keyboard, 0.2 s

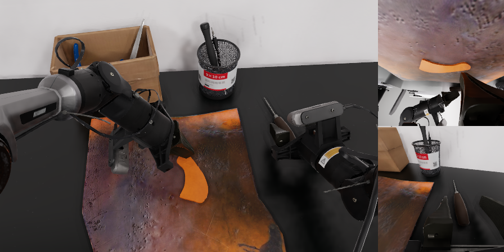R 189 540 417, -26 41 87, 96 -1 29, 66. L -16 543 361, 58 81 3, -13 6 99, 0. Camera 575, -1 79 61, 100 2 0

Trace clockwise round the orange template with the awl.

R> a1 f15 w1 x10 L> f3
